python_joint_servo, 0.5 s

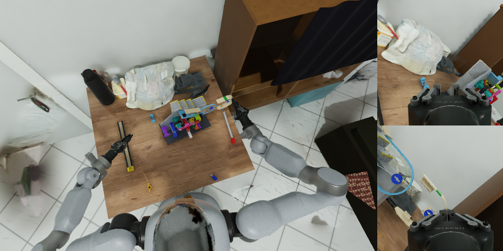R joints 5 17 -80 101 25 12 35, 611 -298 230, 94 33 0, 21 -61 77, 3. L joints -66 26 129 -109 -93 12 23, 461 287 173, 76 -59 -25, -33 -70 64, 24. Camera 78 -21 1264, 36 -2 -93, -8 -100 -1
right.servo_j([0.089, 0.300, -1.393, 1.762, 0.430, 0.216, 0.617])
right.gripper.move(0.003)
left.servo_j([-1.150, 0.461, 2.254, -1.900, -1.620, 0.214, 0.409])
left.gripper.move(0.024)

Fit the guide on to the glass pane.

right.servo_j([0.084, 0.307, -1.396, 1.793, 0.425, 0.185, 0.638])
right.gripper.move(0.000)
